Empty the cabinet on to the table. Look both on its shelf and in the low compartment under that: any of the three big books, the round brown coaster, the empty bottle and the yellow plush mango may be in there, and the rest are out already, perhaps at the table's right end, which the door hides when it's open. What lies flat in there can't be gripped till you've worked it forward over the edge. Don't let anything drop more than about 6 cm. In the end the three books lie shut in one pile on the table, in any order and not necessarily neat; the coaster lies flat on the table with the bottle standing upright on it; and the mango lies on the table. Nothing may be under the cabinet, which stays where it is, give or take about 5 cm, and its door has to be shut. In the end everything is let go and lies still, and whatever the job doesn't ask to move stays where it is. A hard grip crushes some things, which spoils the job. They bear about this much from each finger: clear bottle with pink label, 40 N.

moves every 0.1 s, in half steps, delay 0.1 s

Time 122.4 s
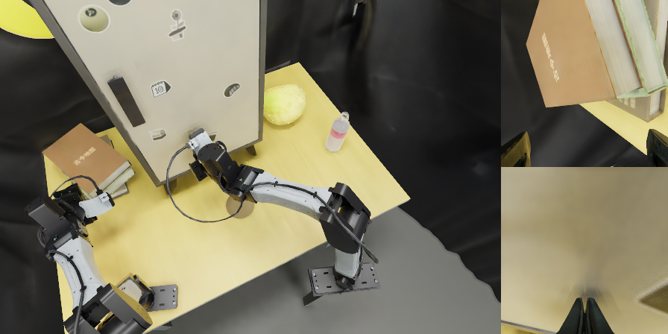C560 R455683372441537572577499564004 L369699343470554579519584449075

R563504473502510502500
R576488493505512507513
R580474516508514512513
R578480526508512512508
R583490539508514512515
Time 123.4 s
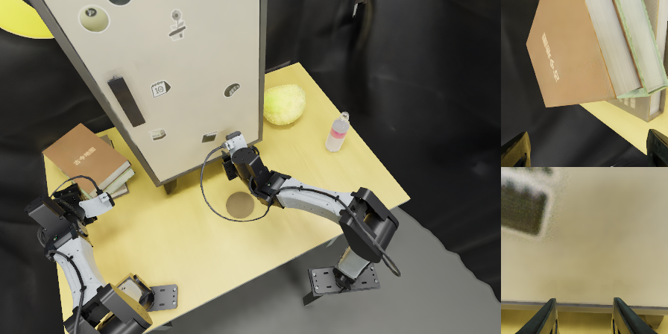C560 R482692378454537581587499550040 L369699343470554579519584449075

R584496529511508507515
R582498527509508506515
R583496525511508507508
R583498521511508505515
R586500518511508505514
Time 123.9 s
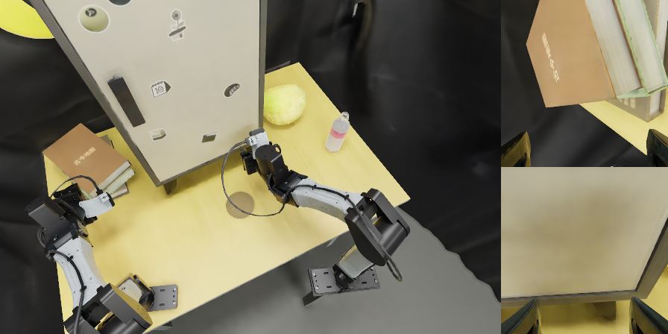C560 R499697385462535586591500541061 L369699343470554579519584449075

R584500517511508505508
R585498515511508505515
R585498513511508505515
R586498511511508505508
R584498509512508503508
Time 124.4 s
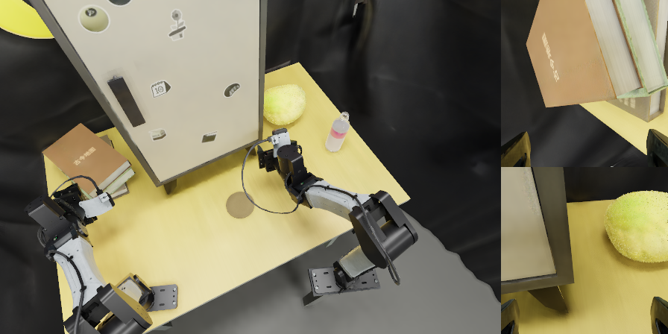C560 R517702390471533590595500530085 L369699343470554579519584449075

R585498507512508503508
R583498505512508503505
R586498501512508503500
R584498499514508501500
R583498496514508501500
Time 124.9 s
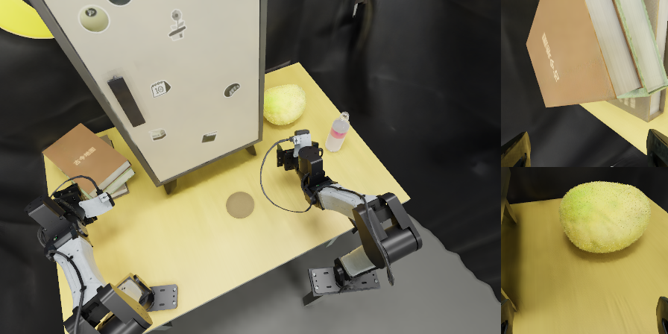C560 R535707393481532593598500520092 L369699343470554579519584449075

R583498494514508501500
R584496492512508501500
R584498490512508501500
R581500486511510498500
R580504483511510498500
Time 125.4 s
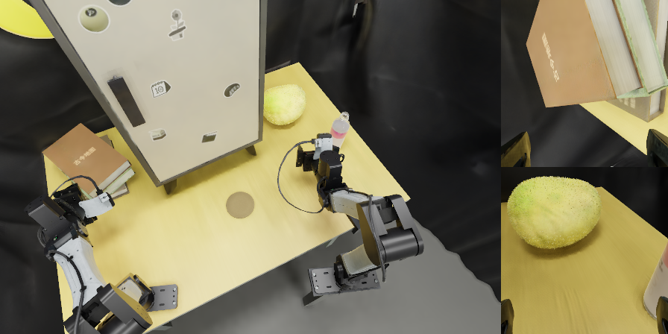C560 R553710393492529595600501508092 L369699343470554579519584449075

R576506482509510498500
R557504484507506497500
R547506484505504497500
R539508482503502497500
R539514480503504497500
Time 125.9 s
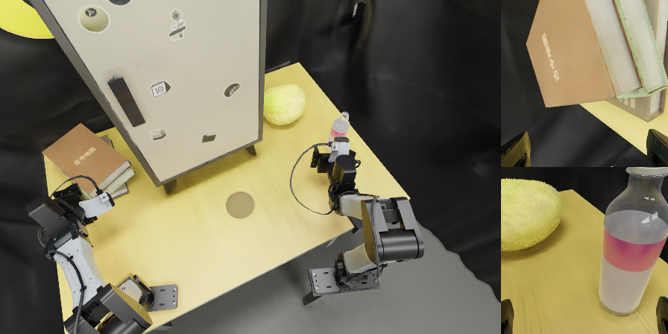C560 R567712392501527596600501499092 L369699343470554579519584449075

R535514481
R526512483500500498500
R522510484500500498500
R516508485
R516510485500500498500
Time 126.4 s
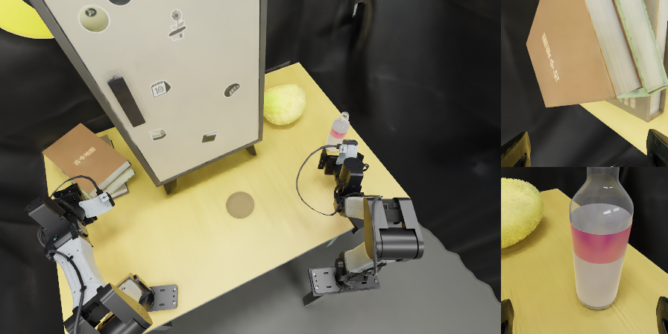C560 R574713391506527596600501494092 L369699343470554579519584449075

R516512485
R516514483
R512512484498498498500
R507510485
R501506488
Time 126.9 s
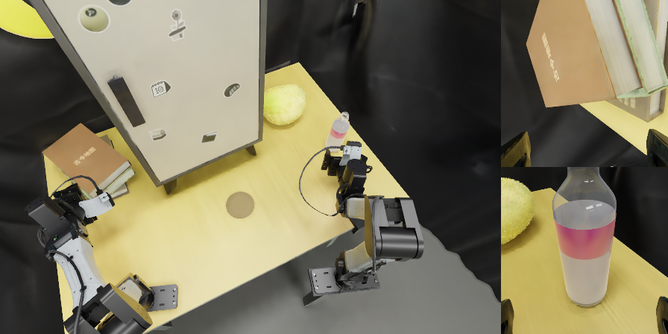C560 R577714390508527596600501492092 L369699343470554579519584449075

R501506488
R501506488
R501506488
R500504490
R499498494
R498492498
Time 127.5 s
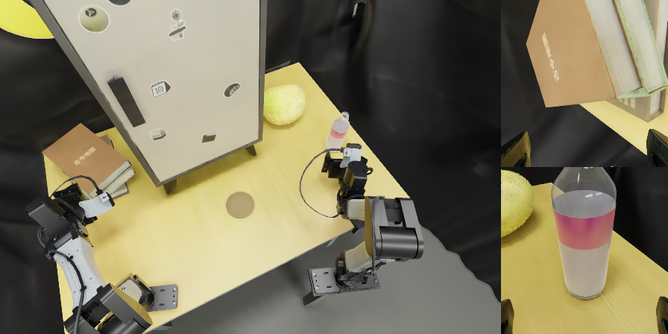C560 R577716389507528596600501493092 L369699343470554579519584449075

R500490500
R500492500
R500494500
hold
hold
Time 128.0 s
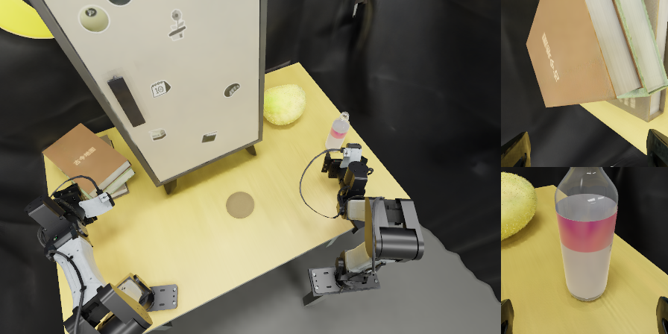C560 R577715389506527596600500494092 L369699343470554579519584449075

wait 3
R504502530
R507502559
R506500563
R508502574
R509504576
R508508565
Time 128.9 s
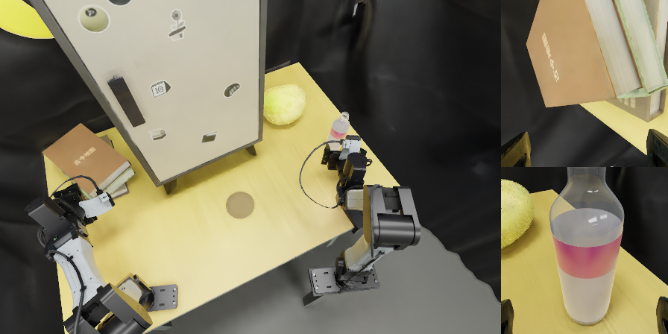C560 R578715398506526596600500494092 L369699343470554579519584449075

R509510561
R506516557
R506516563494500501500
R504522562492500500500
R505522550492500500496
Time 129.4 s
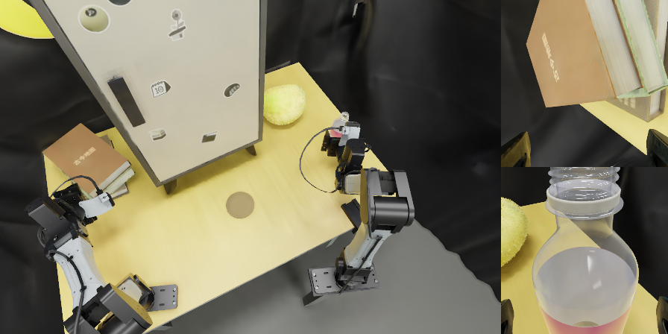C560 R579713410506523597600500493092 L369699343470554579519584449075

R505526542492500500500
R502528529490500500492
R501526521490500500492
R501524515492500500492
R502524511492500500492
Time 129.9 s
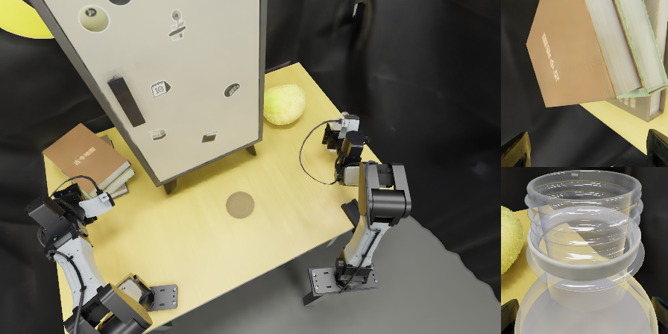C560 R579712416506523597600500493082 L369699343470554579519584449075

R502528509492500500492
R500526508492500500492
R500528508490500500492
R501528506490500500492
R502516502490500500492
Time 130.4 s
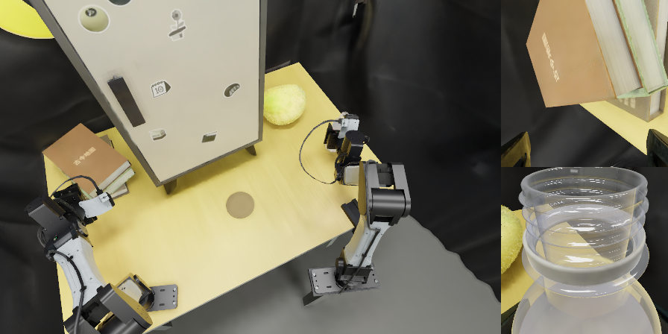C560 R579713417506524597600500493068 L369699343470554579519584449075

R500500500492500500492
R500476498494500501492
R500448498500500500492
R500446498502500500493
R500456500504500499495
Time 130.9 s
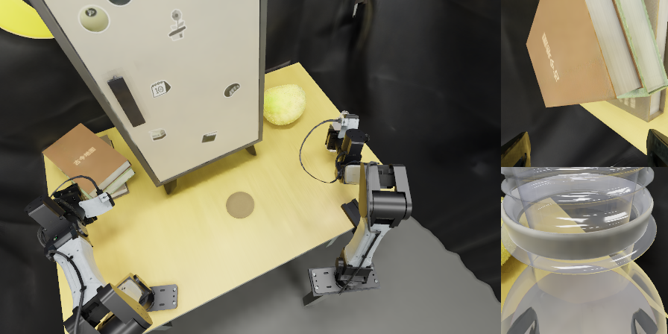C560 R579713416506528596600500493060 L369699343470554579519584449075

R502478502502500500495
R502492502500500500506
R500490502
R500488502
R502488502
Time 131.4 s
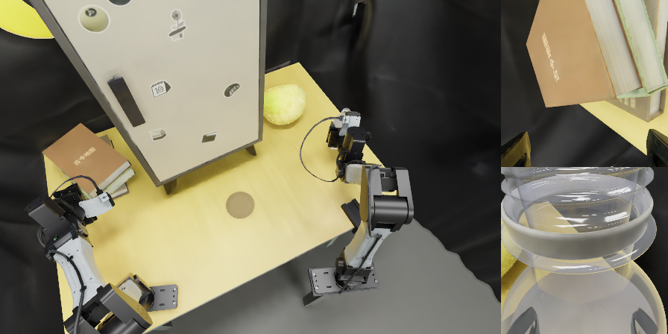C560 R579710416506527596600500493059 L369699343470554579519584449075

R501486504
R499486504
R500488502
R500494500
hold
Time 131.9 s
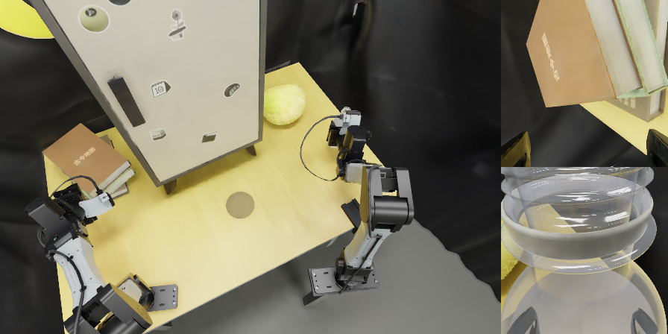C560 R579709416506527596600500493059 L369699343470554579519584449075

hold
hold
R475496484500492500500
R448494466498484500500
R427494451498478500500
R436504459496480499500
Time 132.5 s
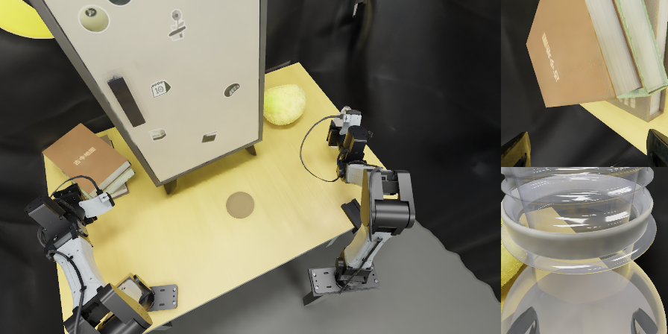C560 R577706414504525597600500496059 L369699343470554579519584449075

R430516457494478501500
R429524453492476500500
R417524442490474500500
R434518456492478500500
R436514457494478499500
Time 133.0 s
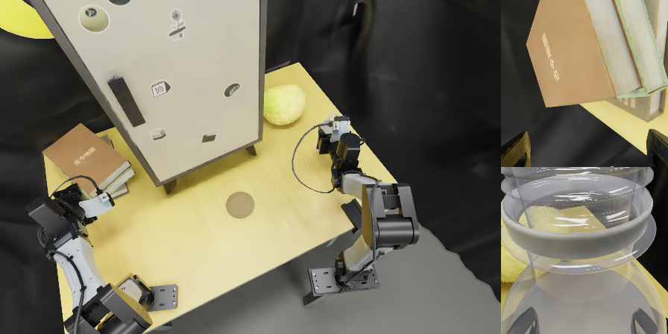C560 R563703405489524596599500511059 L369699343470554579519584449075

R433520452492478498500
R419526441490474498500
R436524455490480500500
R440520456492480498500
R437524453492480498500
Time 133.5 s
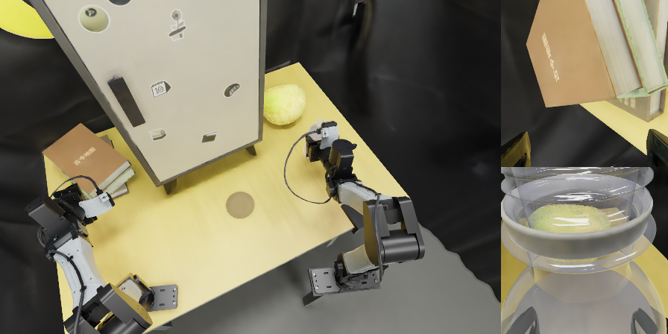C560 R552701399478524595597500522059 L369699343470554579519584449075

R423526441490476498500
R416524438492474498500
R417522440494474499500
R421524441492474498500
R421528441492476498500
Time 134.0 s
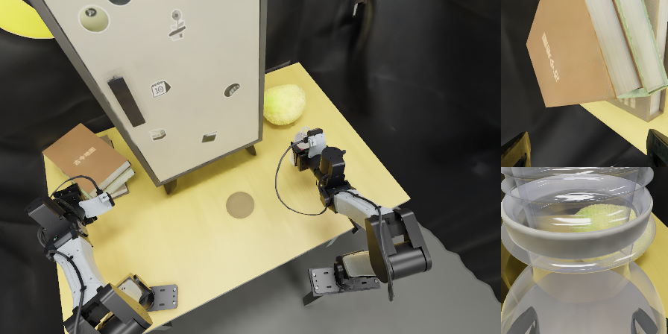C560 R538699389464524590593500537059 L369699343470554579519584449075

R421528441492476498500
R421528441495476497500
R425530444495476497500
R427530444495476497500
R426530446496478499500
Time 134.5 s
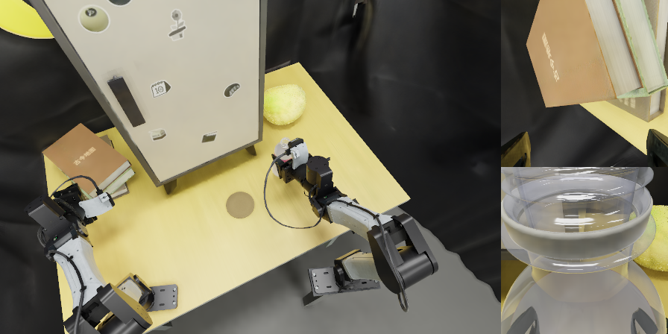C560 R521700379448524582584500554059 L369699343470554579519584449075

R424528446496478499500
R426526446498478500500
R427526451498478500500
R452528467498488500500
R450536466497488497500
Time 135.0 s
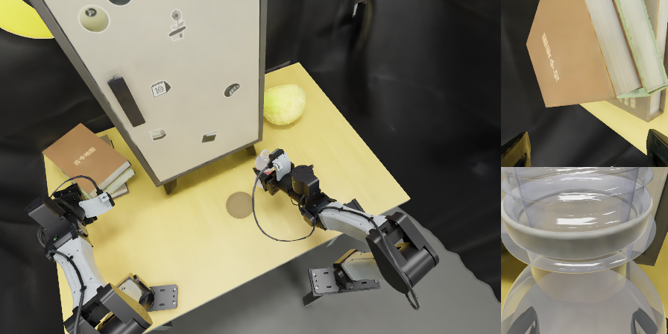C560 R505700368434523571573500568059 L369699343470554579519584449075

R445536463495486497500
R434538456495482497500
R448534466495486497500
R457526474498488500500
R461516481500490500500
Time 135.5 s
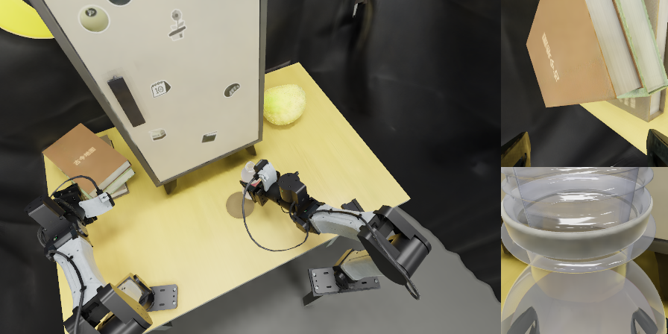C560 R494705360427526563565500576059 L369699343470554579519584449075

R459514480500490500500
R461512481500492500500
R466510486500492502500
R474510490
R477512493498496500500
